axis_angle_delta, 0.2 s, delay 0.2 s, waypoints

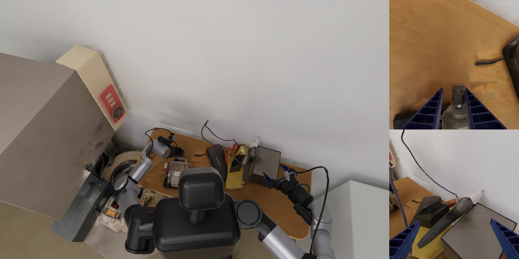R 243 -427 293, 90 34 -27, 35 -94 -2, 103. L 483 63 75, 30 -39 -87, -15 -92 37, 33. Camera -150 0 1364, 54 -3 -84, -9 -100 -2

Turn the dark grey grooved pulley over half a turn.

left position: -0.1 -0.6 0.3; rotation: 0.98 -0.20 -0.06 17.9; gripper: 3.4
